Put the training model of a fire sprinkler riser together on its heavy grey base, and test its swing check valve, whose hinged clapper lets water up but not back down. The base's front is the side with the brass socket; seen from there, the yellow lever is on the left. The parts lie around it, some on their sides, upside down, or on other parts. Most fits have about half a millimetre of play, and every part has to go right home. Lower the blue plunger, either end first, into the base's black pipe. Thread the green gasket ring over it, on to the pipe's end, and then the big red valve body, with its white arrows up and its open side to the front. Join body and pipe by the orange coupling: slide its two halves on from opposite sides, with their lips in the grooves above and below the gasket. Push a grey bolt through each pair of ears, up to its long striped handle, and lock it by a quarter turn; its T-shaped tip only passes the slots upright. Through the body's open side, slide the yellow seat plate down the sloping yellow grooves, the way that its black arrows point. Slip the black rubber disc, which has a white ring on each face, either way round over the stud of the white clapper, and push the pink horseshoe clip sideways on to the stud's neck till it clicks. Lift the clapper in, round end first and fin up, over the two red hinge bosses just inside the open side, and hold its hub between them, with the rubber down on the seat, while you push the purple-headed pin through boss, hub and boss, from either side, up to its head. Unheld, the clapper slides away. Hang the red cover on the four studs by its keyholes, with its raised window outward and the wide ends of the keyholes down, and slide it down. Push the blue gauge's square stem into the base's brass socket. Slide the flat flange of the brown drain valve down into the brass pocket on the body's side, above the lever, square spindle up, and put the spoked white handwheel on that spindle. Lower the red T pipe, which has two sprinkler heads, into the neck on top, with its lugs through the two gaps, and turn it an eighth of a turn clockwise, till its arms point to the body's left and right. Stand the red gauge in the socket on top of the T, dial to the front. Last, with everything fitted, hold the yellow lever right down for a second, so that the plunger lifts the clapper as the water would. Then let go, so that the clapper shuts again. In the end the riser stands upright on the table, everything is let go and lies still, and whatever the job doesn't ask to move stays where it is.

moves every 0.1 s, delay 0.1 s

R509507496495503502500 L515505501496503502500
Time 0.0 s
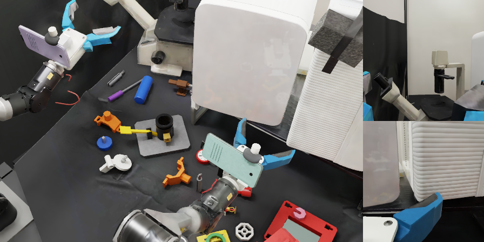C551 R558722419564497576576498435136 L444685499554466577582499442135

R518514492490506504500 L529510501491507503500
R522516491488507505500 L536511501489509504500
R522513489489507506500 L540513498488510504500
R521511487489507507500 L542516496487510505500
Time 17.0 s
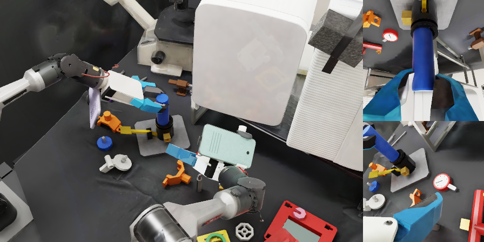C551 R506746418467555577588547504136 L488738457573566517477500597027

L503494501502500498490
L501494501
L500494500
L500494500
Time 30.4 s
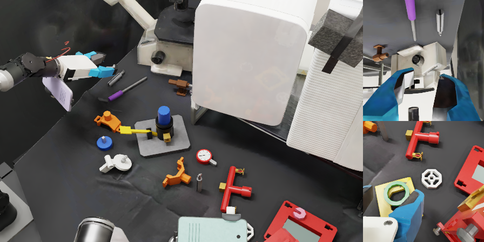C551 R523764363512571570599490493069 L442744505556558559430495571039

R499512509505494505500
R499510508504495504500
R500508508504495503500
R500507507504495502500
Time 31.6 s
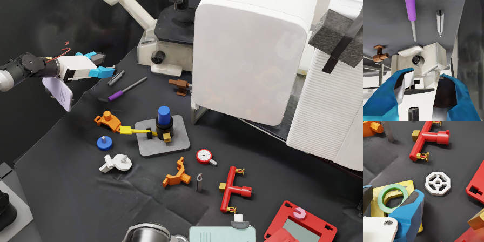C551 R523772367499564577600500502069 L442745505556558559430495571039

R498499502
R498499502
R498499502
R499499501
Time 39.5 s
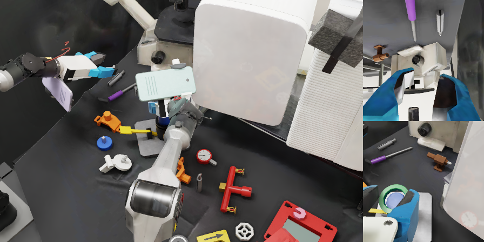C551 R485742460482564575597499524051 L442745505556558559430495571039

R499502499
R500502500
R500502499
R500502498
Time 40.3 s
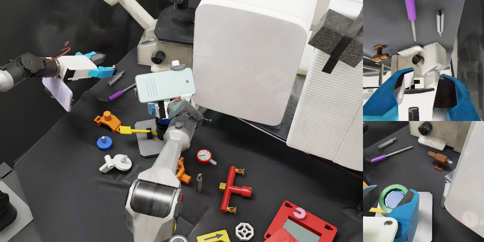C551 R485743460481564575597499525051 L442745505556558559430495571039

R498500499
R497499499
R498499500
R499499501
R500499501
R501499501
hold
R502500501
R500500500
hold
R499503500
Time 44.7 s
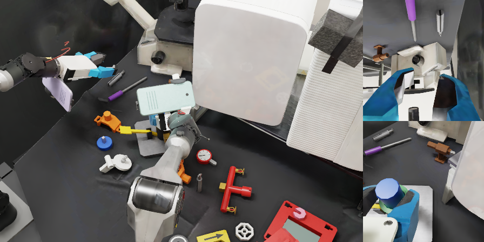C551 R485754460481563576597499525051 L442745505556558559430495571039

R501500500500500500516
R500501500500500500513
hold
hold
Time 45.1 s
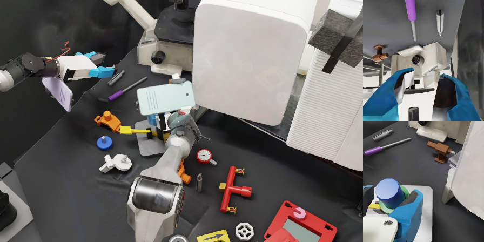C551 R485754460482563576597499524066 L442745505556558559430495571039

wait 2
R502489491
R504477483
R504464468
R505455457501499501500
R508456447
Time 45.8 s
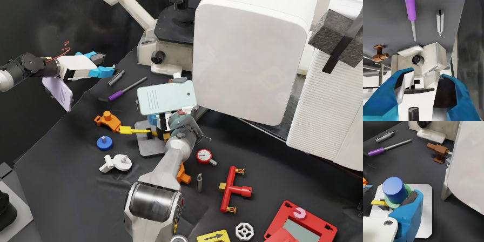C551 R486747454482562576597499524066 L442745505556558559430495571039

R512460441500500501500
R515469445500502500500
R516477451499503500500
R516482457499503500500
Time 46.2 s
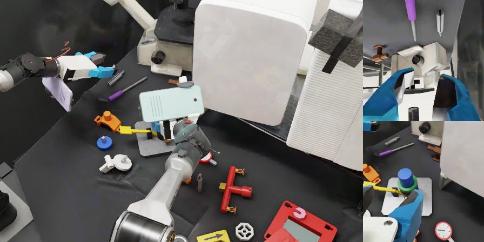C551 R490733438483560578598499522066 L442745505556558559430495571039

R511489468
R514490469499503500500
R517490466499505500500
R521489461500507499500
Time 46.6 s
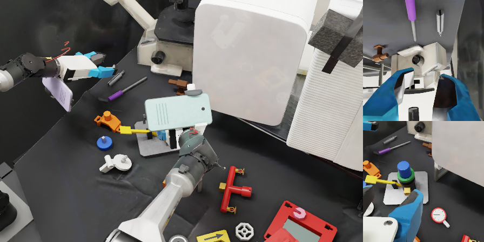C551 R495728428486560579598499518066 L442745505556558559430495571039

R515492469500505499500
R517494470499506499500
R520494468499507499500
R525493463499508499500
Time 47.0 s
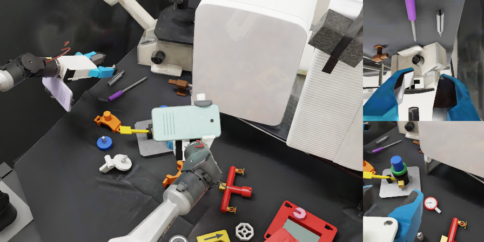C551 R503725417494559580600498508066 L442745505556558559430495571039

R518495470499506500500
R518497471500507499500
R520497469500509499500
R524496466500510499500
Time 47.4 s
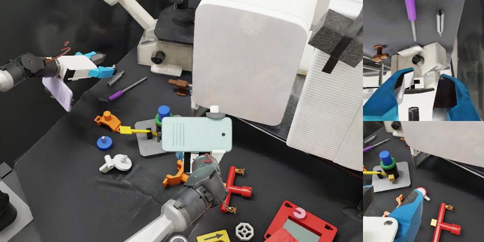C551 R510723408502559581600497499066 L442745505556558559430495571039

R517495474500507499500
R517496474500508499500
R520496471501510499500
R524496467501512499500
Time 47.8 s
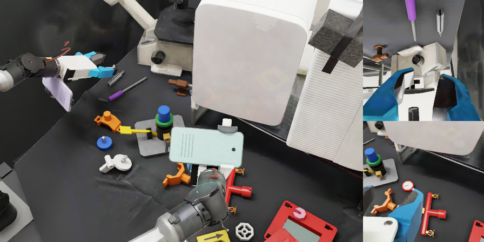C551 R519722399513558580599496487066 L442745505556558559430495571039

R517497475501508500500
R516496476501509500500
R518496473501510499500
R523495469501512499500
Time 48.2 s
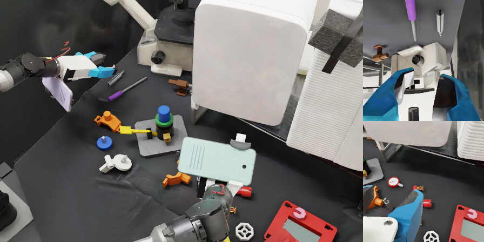C551 R527721390525557578596494474066 L442744505556558559430495571039

R516496476501509499500
R515497476501509499500
R517497473502511499500
R521496469502513499500
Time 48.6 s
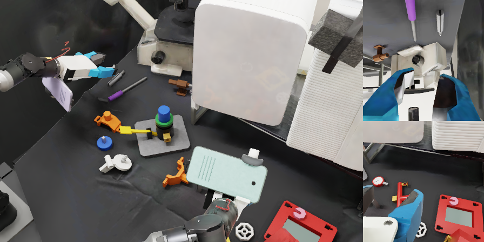C551 R536720380536556575592493460066 L442744505556558559430495571039

R514496477501509499500
R513496477501509499500
R515496473501510498500
R519496468501513498500
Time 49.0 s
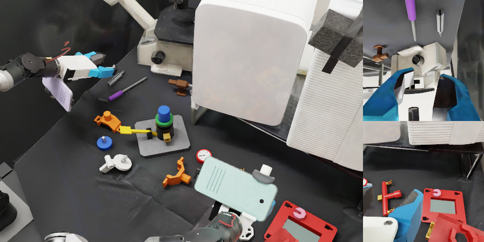C551 R544718369549554568584492446066 L442744505556558559430495571039

R513497477501509499500
R512497476501509499500
R513497472502510499500
R516497467502512498500
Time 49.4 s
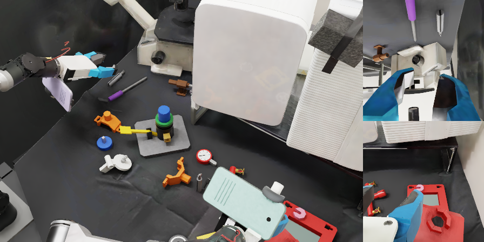C551 R550718360558553562576491436066 L442744505556558559430495571039

R510497476501509498500
R509497477501509498500
R508497477501508499500
R509498476502509499500
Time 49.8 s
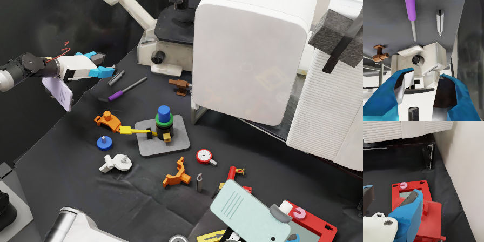C551 R555717350567551554567490426066 L442744505556558559430495571039

R507499480502507499500
R505499485502505499500
R502499491501503500500
R499503497502501501500
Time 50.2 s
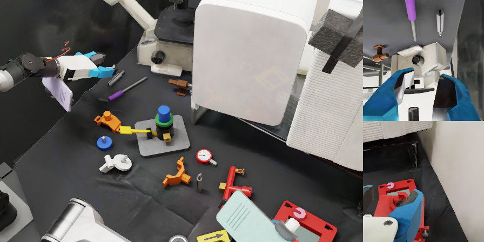C551 R559716342574549547558489420066 L442744505556558559430495571039

R498507501503500502500
R498510502503499503500
R497510503503499503500
R498509502504499503500
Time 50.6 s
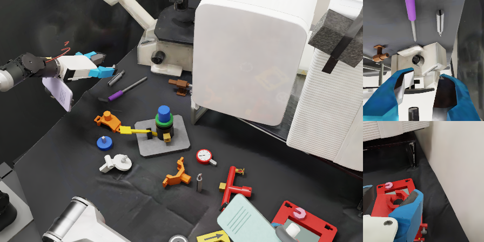C551 R559718341574548547558491419066 L442744505556558559430495571039

R498510502504500503500
R498508503503499502500
R498505503502499502500
R498502502
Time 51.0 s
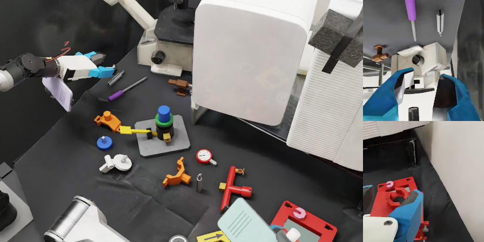C551 R559720341573548548558494418066 L442744505556558559430495571039

R498501502
R498501502
R498501502
R499501502
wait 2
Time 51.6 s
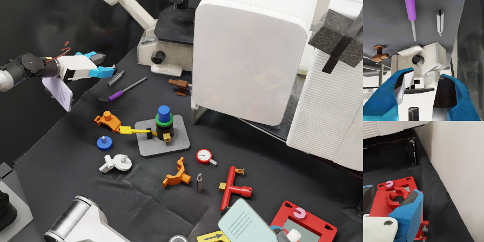C551 R559721341573549548557494418066 L442744505556558559430495571039

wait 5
R503505503501499501500
R506510506502498501500
R507511505
R508511505500498501500
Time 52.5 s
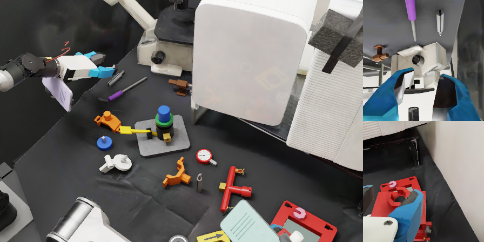C551 R559723343571549551559498419066 L442744505556558559430495571039

R509509502
R509508501500499500500
R508508500
R507507501
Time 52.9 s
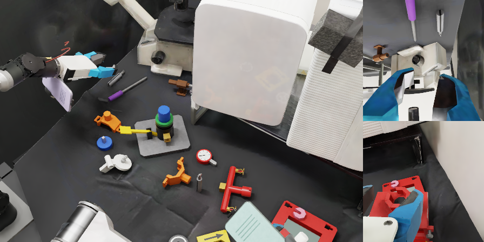C551 R561726345568549554561501421066 L442744505556558559430495571039

R507508501
R508507500
R506505499
R505503498
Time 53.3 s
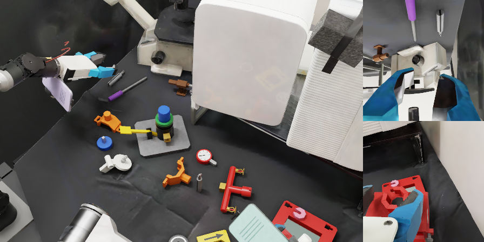C551 R563728346568549554562502421066 L442744505556558559430495571039

R503502498
R503502498
R503502498
R503501498
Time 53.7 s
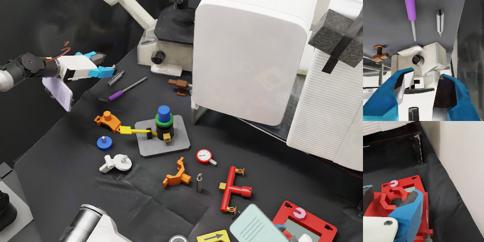C551 R563729346568549554561502421066 L442744505556558559430495571039

R502501498
R501501498
hold
hold
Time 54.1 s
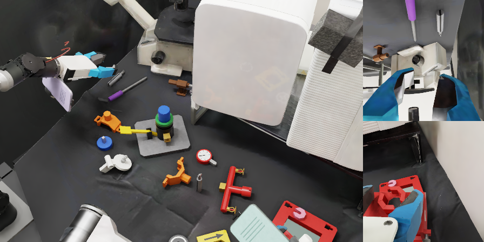C551 R563729345569549553561500421066 L442744505556558559430495571039

hold
R500500500500500500460
R500500500500500500460
R500500500500500500460
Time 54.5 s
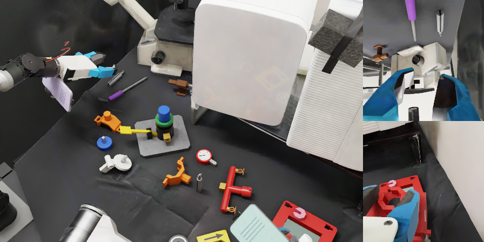C551 R563729345569549553561500421043 L442744505556558559430495571039

R500500500500500500460
R500500500500500500460
R500500500500500500460
R500486500
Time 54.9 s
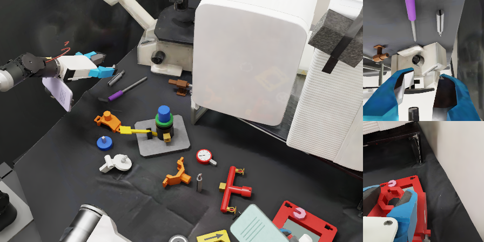C551 R563729345569549553561500421043 L442744505556558559430495571039

R500471500
R500463492498500500490
R501456486498501499490
R502448504501498498490
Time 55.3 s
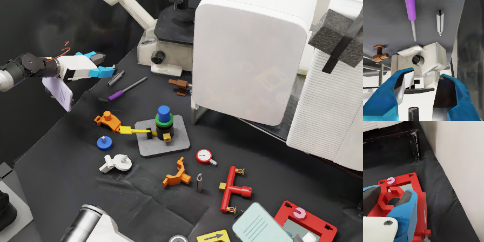C551 R563724342567554551561499421043 L442744505556558559430495571039

R504445522503496497490
R500446540506492497490
R496448550508490497490
R492454550508490498490
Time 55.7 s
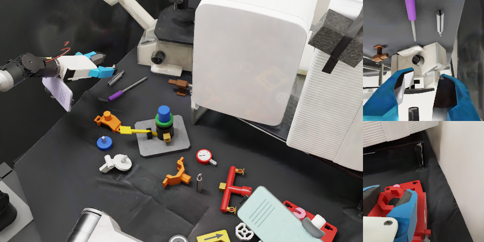C551 R564713350563553557567500426043 L442744505556558559430495571039

R490458547508490498490
R491463537506492498490
R490464536506493498490
R488463537506492498490
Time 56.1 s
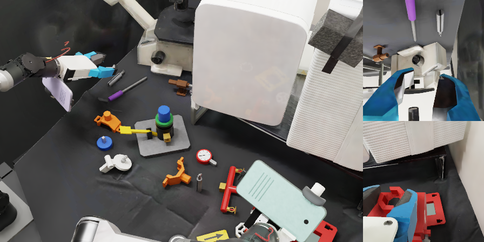C551 R561707362555552565574504433043 L442744505556558559430495571039

R489464534507493497490
R487463535507493497490
R484462538507492498490
R485462536508493498490
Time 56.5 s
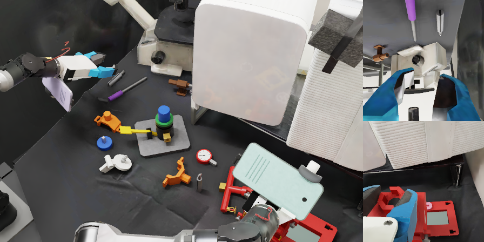C551 R557703372548551572581507442043 L442744505556558559430495571039

R483461535508493499490
R481462536508493499490
R482463533507494499490
R479463533507493499490
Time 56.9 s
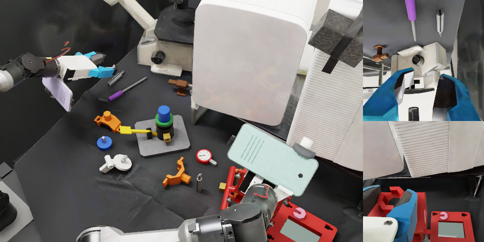C551 R551698383539549578586510451043 L442744505556558559430495571039

R478462533508493499490
R480464530507494499490
R476464531508493499490
R474463532508492500490
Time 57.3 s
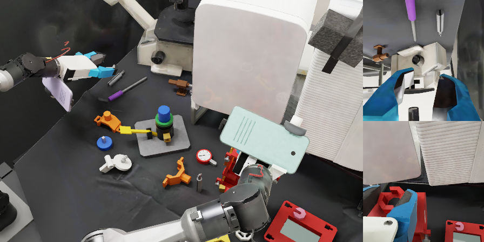C551 R545694393530548582591513460043 L442744505556558559430495571039

R476464529507493499490
R474463530507493500490
R471463530508493500490
R473464527508494500490
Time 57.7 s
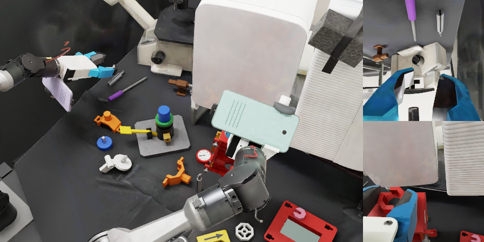C551 R536690404518548586595515471043 L442744505556558559430495571039

R471464527507494501490
R471463528507493501490
R473464525507494501490
R470465525508493501490
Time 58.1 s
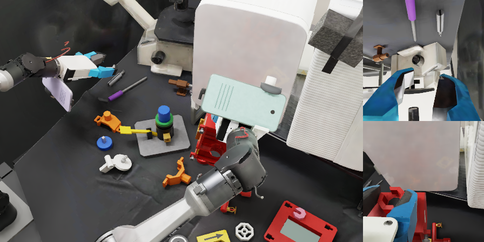C551 R528688412510547588596517480043 L442744505556558559430495571039

R466465526507493501490
R469466524507494500490
R468465524507494501490
R466465525507493501490
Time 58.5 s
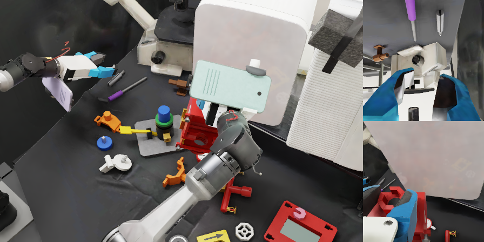C551 R518686420499548588598519491043 L442744505556558559430495571039

R470466522507494501490
R467467522507494501490
R464468523507493500490
R468468521507494500490
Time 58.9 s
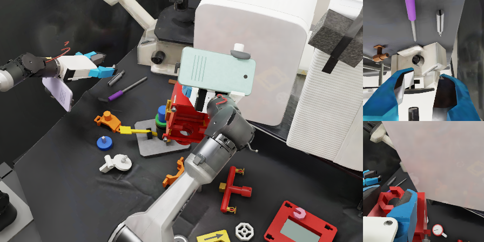C551 R509685427490548587598520501043 L442744505556558559430495571039

R467468523507494500490
R465469524507494500490
R470470522507496500490
R469472524507495499490
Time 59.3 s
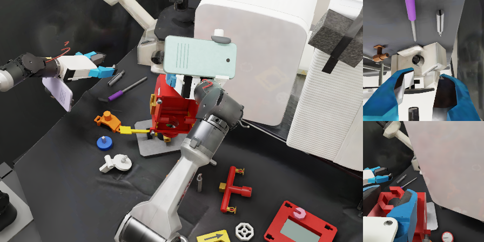C551 R498685435481550585598519511043 L442744505556558559430495571039

R470473527507495498490
R475473525508496497490
R477477528507497496490
R480479532508497495490
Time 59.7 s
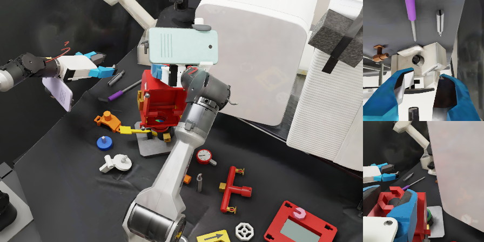C551 R488689445474553581597515521043 L442744505556558559430495571039

R484477529508499495490
R492478529509500494490
R498475528511502494490
R502472527512502494490
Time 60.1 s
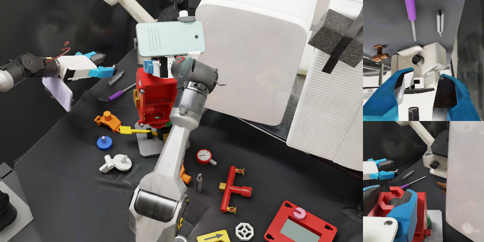C551 R484694453474557578596509525043 L442744505556558559430495571039

R504469525512503495490
R504464520513503496490
R505463515514503497490
R506464512514503497490
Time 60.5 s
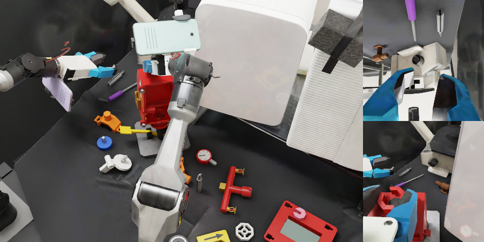C551 R483699458475559576596507526043 L442744505556558559430495571039

R507464511515504498490
R508462511515504498490
R507459510516504498490
R507462511515503498490
